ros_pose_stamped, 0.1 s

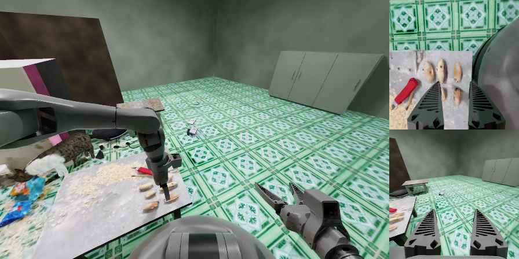R 343 -271 239, 93 0 -37, 0 -100 0, 119. L 427 172 82, 4 0 -100, -90 -43 -4, 88. Base. Camera 37 27 689, 84 0 -55, 0 -100 0
right_pose: {position: {x: 0.3431, y: -0.2709, z: 0.2389}, orientation: {x: 0.827, y: 0.001, z: 0.563, w: 0.001}}
right_gripper: {position: 0.1187}
left_pose: {position: {x: 0.4275, y: 0.1717, z: 0.0823}, orientation: {x: -0.845, y: 0.534, z: -0.018, w: 0.009}}
left_gripper: {position: 0.0881}
base: {forward: 0.0000, left: 0.0000, turn_left: 0.000}

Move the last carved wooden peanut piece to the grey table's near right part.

right_pose: {position: {x: 0.3431, y: -0.2709, z: 0.2391}, orientation: {x: 0.827, y: 0.001, z: 0.562, w: 0.001}}
left_pose: {position: {x: 0.4316, y: 0.2221, z: 0.1029}, orientation: {x: -0.844, y: 0.535, z: -0.030, w: 0.025}}
left_gripper: {position: 0.1199}
